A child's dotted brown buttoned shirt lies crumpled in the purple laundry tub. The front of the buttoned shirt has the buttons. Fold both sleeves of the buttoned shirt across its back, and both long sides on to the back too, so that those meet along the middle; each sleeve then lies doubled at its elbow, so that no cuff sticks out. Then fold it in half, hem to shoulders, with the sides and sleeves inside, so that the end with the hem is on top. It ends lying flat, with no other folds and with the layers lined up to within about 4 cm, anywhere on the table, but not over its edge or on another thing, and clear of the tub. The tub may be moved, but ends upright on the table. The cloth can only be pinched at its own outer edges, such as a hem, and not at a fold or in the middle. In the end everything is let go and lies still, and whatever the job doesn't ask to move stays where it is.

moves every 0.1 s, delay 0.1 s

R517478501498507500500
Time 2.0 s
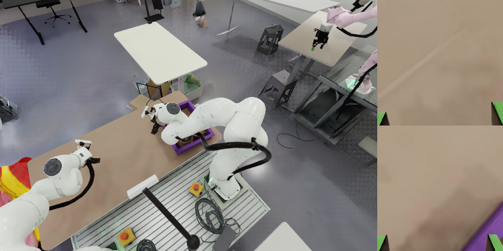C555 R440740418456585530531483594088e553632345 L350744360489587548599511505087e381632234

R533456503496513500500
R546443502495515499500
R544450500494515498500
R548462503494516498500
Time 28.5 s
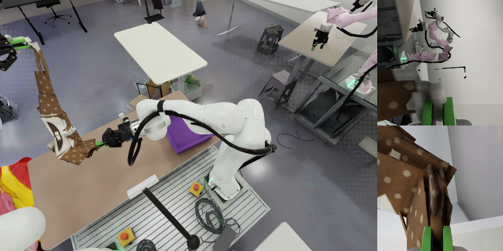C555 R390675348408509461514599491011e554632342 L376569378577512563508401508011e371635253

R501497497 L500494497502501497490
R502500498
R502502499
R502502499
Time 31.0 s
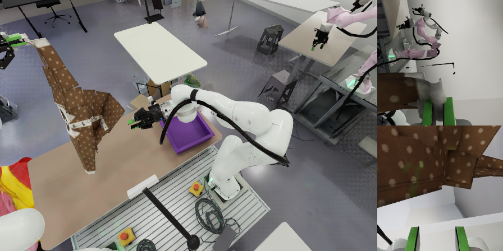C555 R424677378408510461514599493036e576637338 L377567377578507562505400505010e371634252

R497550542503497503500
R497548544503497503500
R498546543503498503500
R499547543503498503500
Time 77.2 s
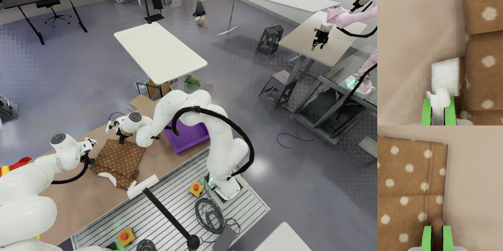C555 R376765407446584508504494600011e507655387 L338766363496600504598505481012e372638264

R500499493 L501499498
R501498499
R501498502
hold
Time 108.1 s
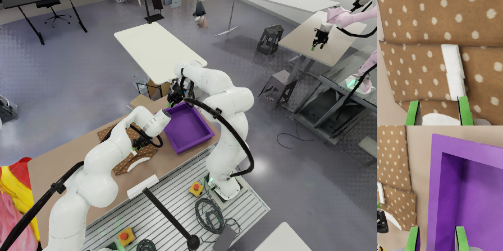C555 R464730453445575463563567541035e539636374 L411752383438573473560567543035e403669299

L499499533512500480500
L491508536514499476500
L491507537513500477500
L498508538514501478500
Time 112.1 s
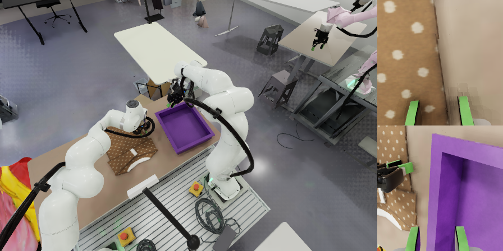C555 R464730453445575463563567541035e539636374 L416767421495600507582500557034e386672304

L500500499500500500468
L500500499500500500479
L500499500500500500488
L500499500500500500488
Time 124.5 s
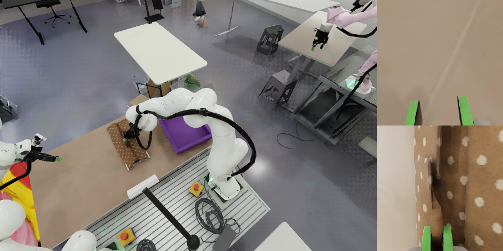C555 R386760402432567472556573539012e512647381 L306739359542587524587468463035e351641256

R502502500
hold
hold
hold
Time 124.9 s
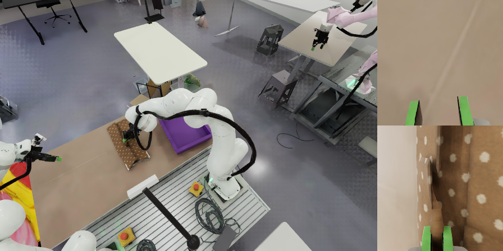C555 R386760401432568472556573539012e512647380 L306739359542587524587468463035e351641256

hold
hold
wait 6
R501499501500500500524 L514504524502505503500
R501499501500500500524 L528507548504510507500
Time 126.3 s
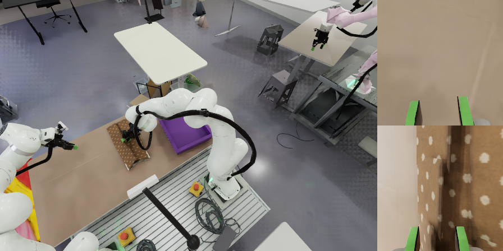C555 R387759402432568472557573539036e514646379 L321743384535591523582482446035e350646266

R537463520 L530508557503511509500
R541472523 L529508556504511508500
R545481529 L527509556504510508500
R547479532 L527509557503510508500
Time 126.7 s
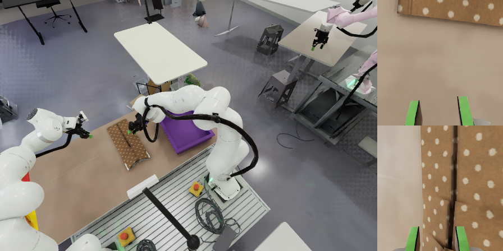C555 R401746411431567472556573538036e525639371 L335746408528593523573495431035e349655280

R549477532 L529508557503510509500
R548478531 L528508557503510508500
R547480531 L526513548502508507500
R547480532 L525517541502506505500
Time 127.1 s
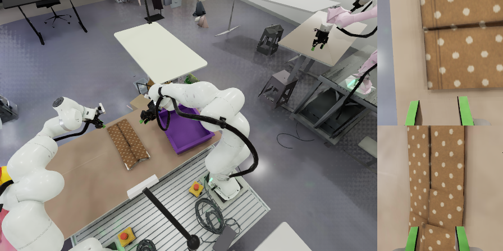C555 R421736426431567472556573538036e534635366 L350750431520595524560508421035e353669296

R548479531 L523523530501502502500
R547478532 L521526523
R527487517 L510517511
R507498503 L500504504
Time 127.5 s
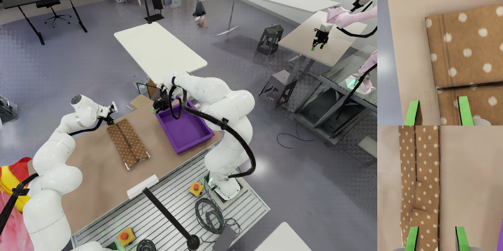C555 R440728440431567472556574538036e539633364 L361760443519595525557510418035e359682306

R496504495 L494495498
R499502500 L496498498
R502500501 L500502499
hold
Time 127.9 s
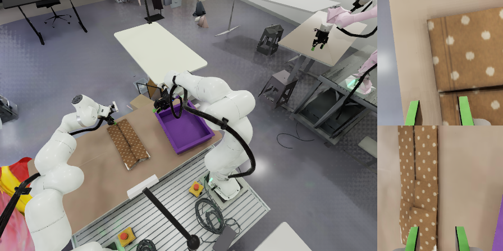C555 R440728439432567472556573538036e540633364 L360759443518595525557510419035e359684306

hold
hold
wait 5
L501503501500500500495
L502505502500500500495
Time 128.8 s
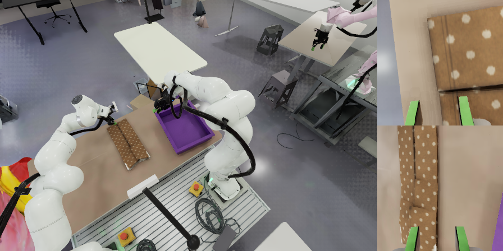C555 R441728439432567472556573538036e540633364 L360760443518595525557510419035e359684307

L503507503
L502504502
L502503502
L501504502
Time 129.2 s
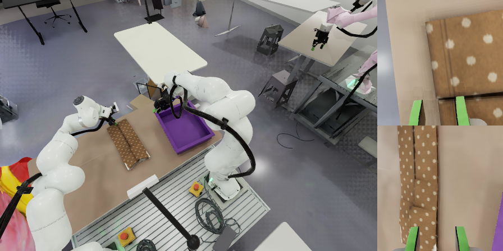C555 R441728439432567472556573538036e540633364 L361762443519595525557510419030e359686307

L502507502
L501507502
L500506501
L499505500
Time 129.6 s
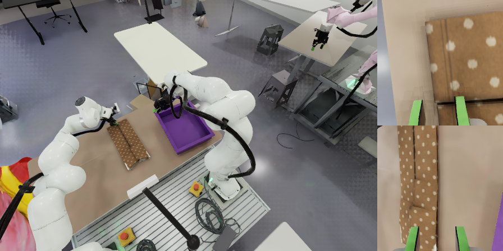C555 R441728439432567472556573538036e540633364 L362765444519595525557510419030e360687308

L499506500
L500507500
L500500500
hold
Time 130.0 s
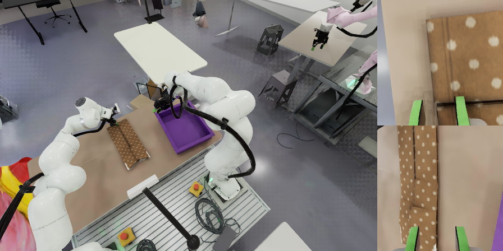C555 R441728439432567472556573538036e540633364 L361765444518595525558510419030e360687308

hold
hold
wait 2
L500500500500500500470
L500500500500500500470
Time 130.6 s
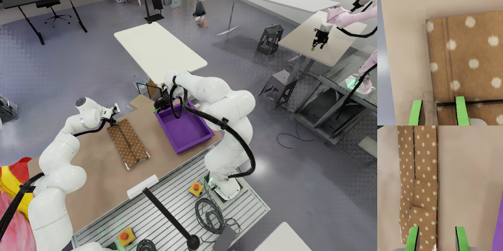C555 R441728439432567472556573538036e540633364 L361765444518595525557510419028e360687308

L500500500500500500473
L500500500500500500484
L500500500500500499488
L500500500500500500488
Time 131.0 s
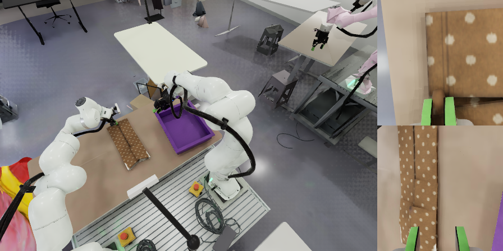C555 R441728439432567472556573538036e540633364 L361765444518595525558510419012e360687308

L500500500500500500488
hold
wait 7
L502487497505500503490
L505474494509500506490
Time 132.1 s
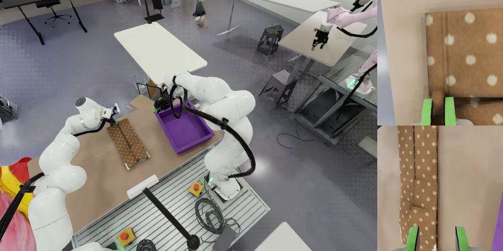C555 R441728439432567472556573538036e540633364 L361765444518595526557512419012e360685307

L506467487510500507490
L505470486510500507490
L501487493506499504490
L500500496
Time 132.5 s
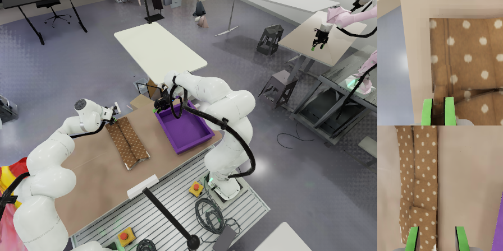C555 R441728439432567472556573538036e540633364 L364752441509592539555528422012e360669299

L498502501
hold
hold
hold
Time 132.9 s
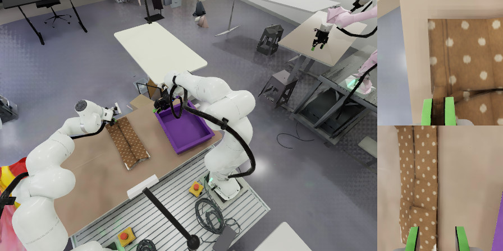C555 R441728439432567472556573538036e540633364 L364753441509591540556529422012e361668298

hold
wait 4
L508480488505501504490
L516459476511501508490
L522448464514499510490
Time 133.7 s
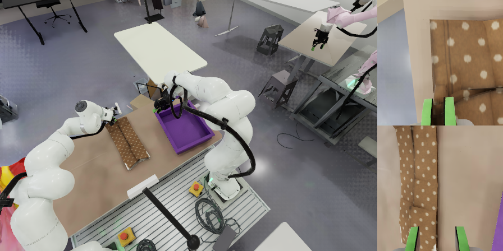C555 R441728439432567472556573538036e540633364 L366747439506589544554535423012e362663295

L520454463513499510490
L522465466513500509490
L525467463514500509490
L528472457514499509490
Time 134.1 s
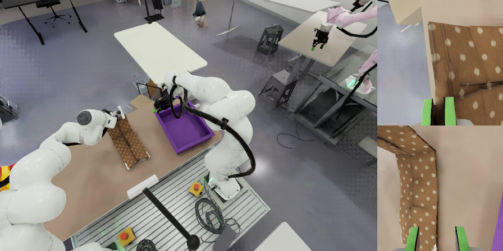C555 R441728439432567472556573538036e540633364 L375727425494579561547557432012e373644275

L526479459512499508490
L517490474507500505490
L515496478506500504490
L513500481505500503490
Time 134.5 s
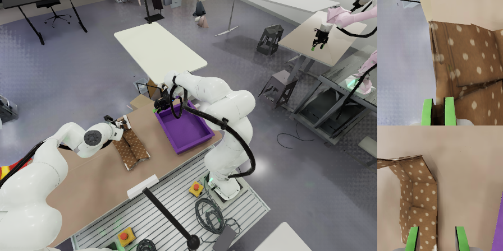C555 R441728439432567472556573538036e540633364 L384719410486568572541570442012e380636259

L523498469507500504490
L515496477506499503490
L521506469506499504490
L527514462506500505490
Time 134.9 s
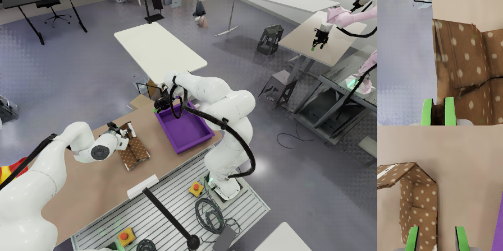C555 R441728439432567472556573538036e540633364 L391718400482561577537577448012e382633251

L533524453506500504490
L530526456506500503490
L523534463504500503490
L522536468504500503490
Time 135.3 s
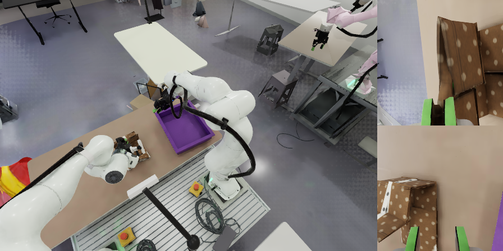C555 R441728439432567472556573538036e540633364 L404728382479554582532583454012e385632242

L519532474504500502490
L515530479504500502490
L509527488
L508525493
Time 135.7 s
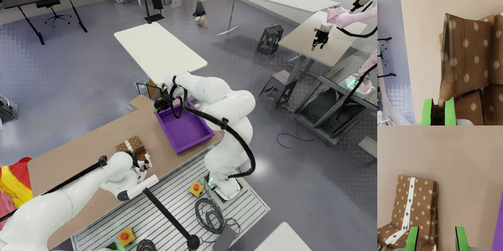C555 R441728439432567472556573538036e540633364 L410742371477549584530586458012e387632242

L504513498
L502504500
L502499500
hold
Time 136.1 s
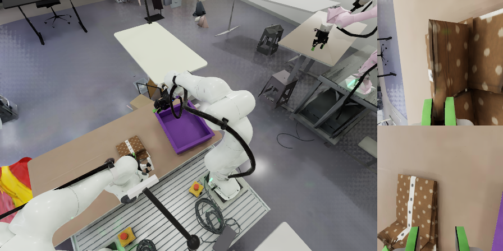C555 R441728439432567472556573538036e540633364 L412746370477548584530586459012e388633245

hold
hold
hold
hold
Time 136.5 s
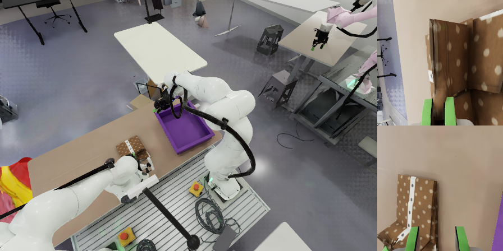C555 R441728439432567472556573538036e540633364 L412746370477548584530586459012e388633245

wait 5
L500500499500500500523
L500499499500500500523
L500498498500500500523
L501498498500500500513
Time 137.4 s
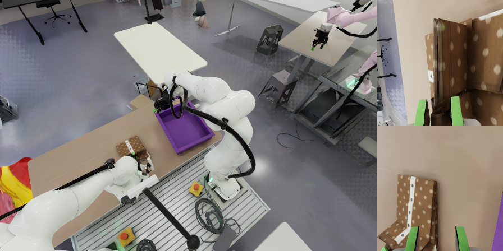C555 R441728439432567472556573538036e540633364 L412746369478548585530586459027e388632244

L500481498
L499463499499500499500
L496456503491500494500
L493469505484500490500
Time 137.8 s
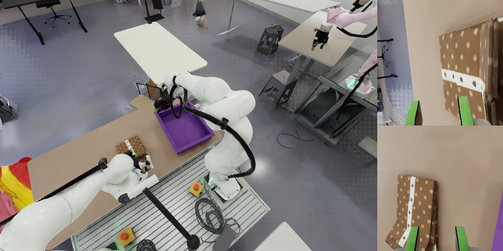C555 R441728439432567472556573538036e540633364 L412736369479550584531585457035e387632237

L494485509487500492500
L498489506490500495500
L503488503491500495500
L497479507490500494500
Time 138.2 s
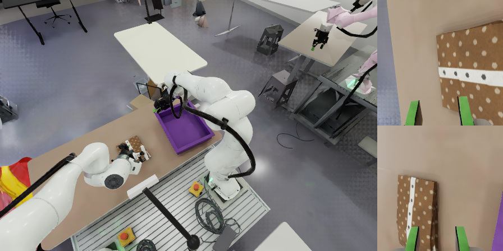C555 R441728439432567472556573538036e540633364 L411728372485566574540572444035e385632232

L494481506490501494500
L500493501493501497500
hold
L501502499
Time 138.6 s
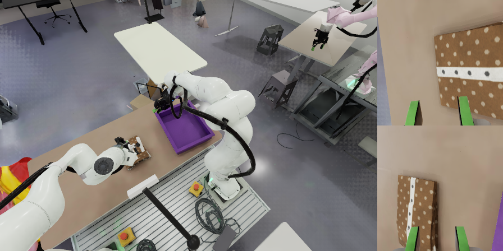C555 R441728439432567472556573538036e540633364 L409722373490574567544563436035e382632230

hold
hold
hold
hold
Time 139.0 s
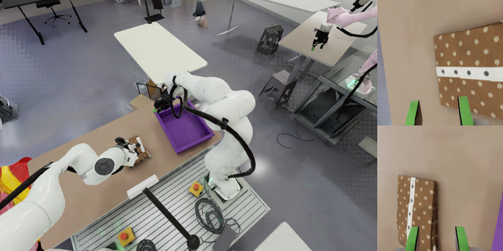C555 R441728439432567472556573538036e540633364 L409722373490574567544563436035e382632230

hold
hold
hold
hold
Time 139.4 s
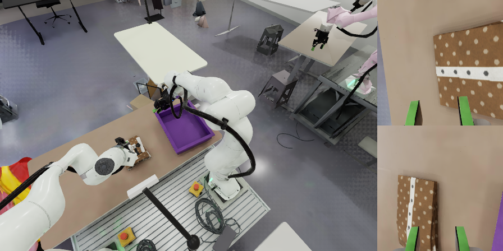C555 R441728439432567472556573538036e540633364 L409722373490574566544563436035e382632231

hold
hold
hold
hold
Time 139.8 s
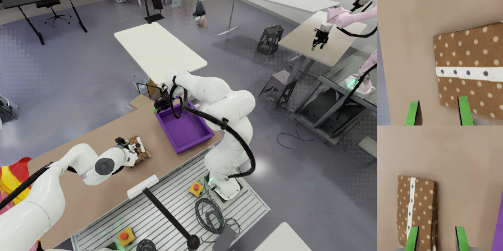C555 R441728439432567472556573538036e540633364 L409722373490574566544563436035e382632231

hold
hold
hold
hold
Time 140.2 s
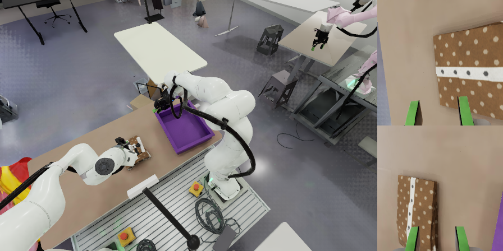C555 R441728439432567472556573538036e540633364 L409722373490574566544563436035e382632231

done
